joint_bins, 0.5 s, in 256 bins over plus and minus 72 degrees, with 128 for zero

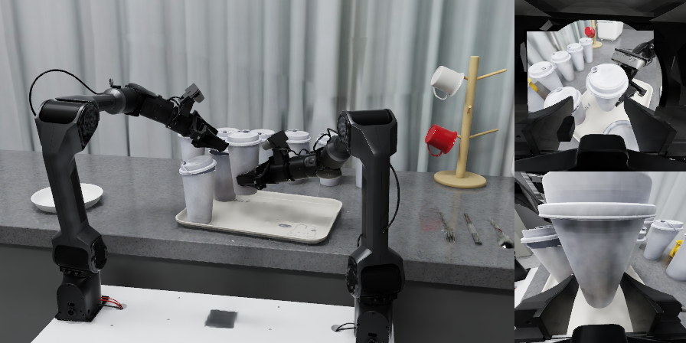R joints 24 97 -57 -79 -50 57, 339 10 104, 28 92 -27, 96 -29 1, 66. L joints -7 82 -70 -66 58 85, 329 88 200, 40 -78 -49, -91 -42 -7, 92. Camera -910 -228 513, 94 16 -30, 17 -99 0

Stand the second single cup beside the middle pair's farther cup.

127 128 126 126 126 130 158 128 128 128 128 127 128 238
